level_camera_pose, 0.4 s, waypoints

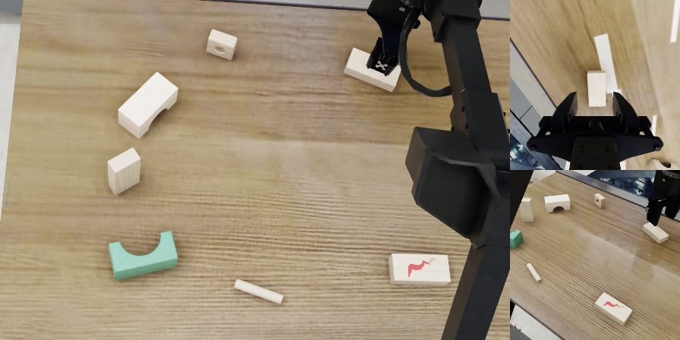R 244 683 456, 1 100 1, -37 1 -93, 46. Camera 738, 14 90 40, 99 -15 0
R561671364501600501463501407046

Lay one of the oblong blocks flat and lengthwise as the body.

R561673365501600502466502406045
